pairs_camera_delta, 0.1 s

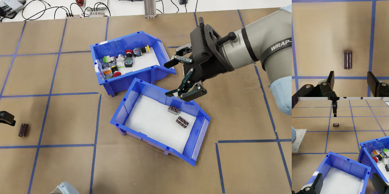R 56 -46 513, -73 28 62, -1 -91 41, 87. L -526 98 695, 5 41 91, 100 -4 -4, 61. Camera 766, -5 -41 -91

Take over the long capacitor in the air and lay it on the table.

R: position x=+0 y=+0 z=+0 grip=+1 | L: position x=+0 y=-8 z=-16 rotation rx=+0.1 ry=+0.0 rz=+0.1 grip=-1
